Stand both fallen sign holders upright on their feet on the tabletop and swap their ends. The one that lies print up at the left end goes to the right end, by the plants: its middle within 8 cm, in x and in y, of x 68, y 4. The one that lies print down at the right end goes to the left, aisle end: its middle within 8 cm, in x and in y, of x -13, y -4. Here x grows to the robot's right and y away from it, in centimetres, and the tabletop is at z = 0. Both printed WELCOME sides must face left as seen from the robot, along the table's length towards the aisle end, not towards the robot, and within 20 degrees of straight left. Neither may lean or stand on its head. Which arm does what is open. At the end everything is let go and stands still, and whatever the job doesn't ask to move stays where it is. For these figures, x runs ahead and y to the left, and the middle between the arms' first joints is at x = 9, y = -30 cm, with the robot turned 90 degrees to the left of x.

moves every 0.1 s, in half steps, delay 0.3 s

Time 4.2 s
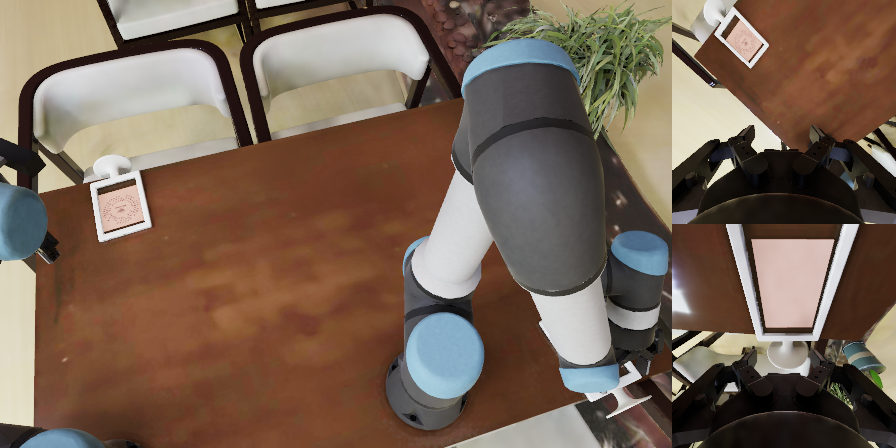C558 R635737310518587455593500537085 L386675345501600498590498457085

R525548472
R529562465
R520542476
R507512493
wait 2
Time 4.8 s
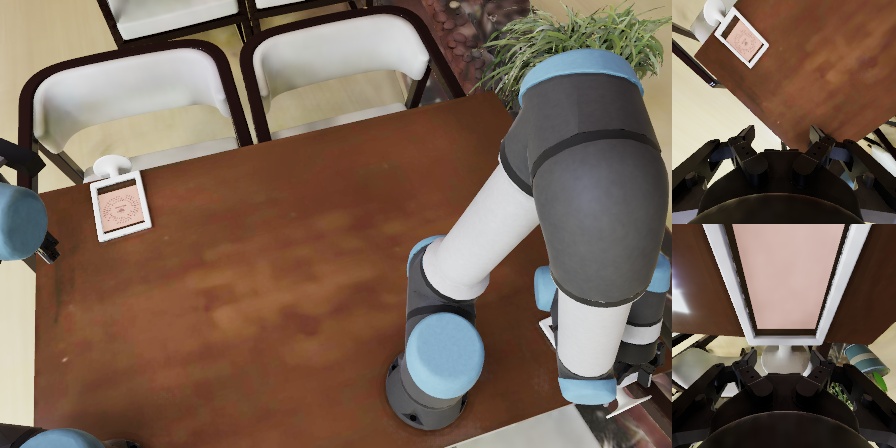C558 R638745305518588455593500537085 L386675345501600498590498457085

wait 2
R502498500500500500460
R502498500500500500460
R502498500500500500460
R502500500500500500460
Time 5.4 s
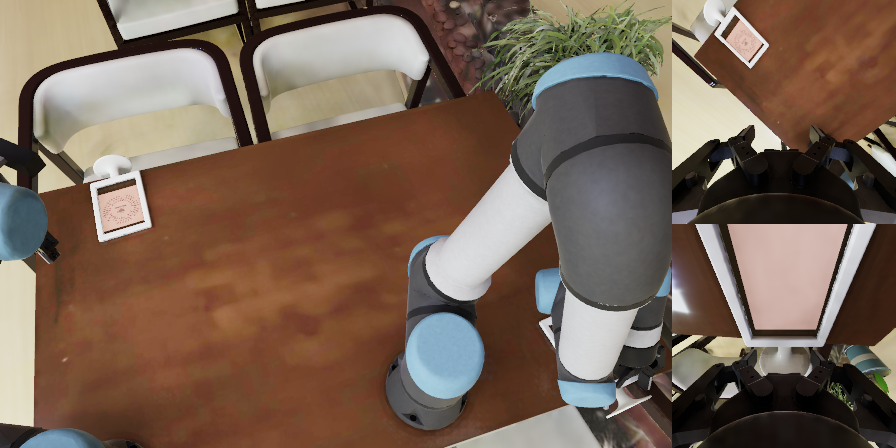C558 R639745305518588455593500537082 L386675345501600498590498457085

R502500500500500500460
R500500500500500500460
R498500500500500500473
R498500500500500500476
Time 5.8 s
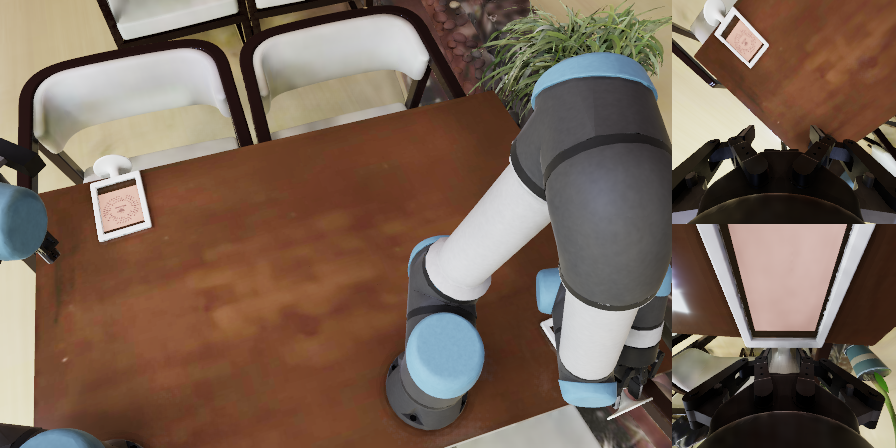C558 R639745305518588455593500537026 L386675345501600498590498457085

R498500500500500500476
R498502500500500500476
hold
hold
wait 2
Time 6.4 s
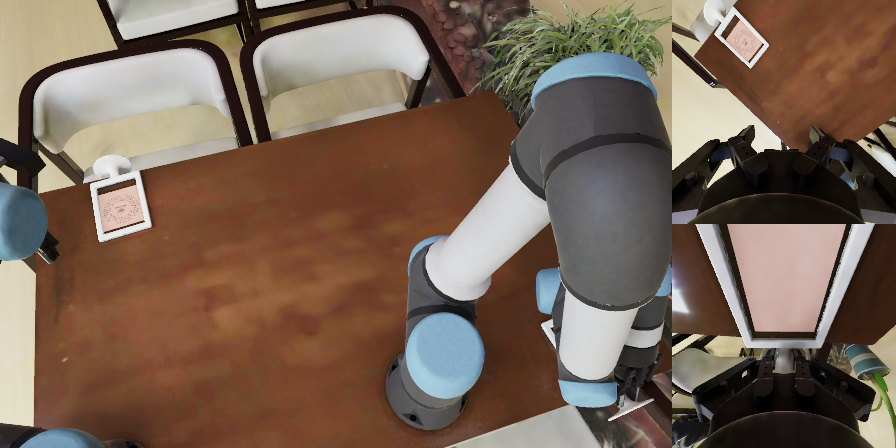C558 R639745305518587455593500537023 L386675345501600498590498457085

R500494500
R500488500
R500478500
R500470500
R502476500
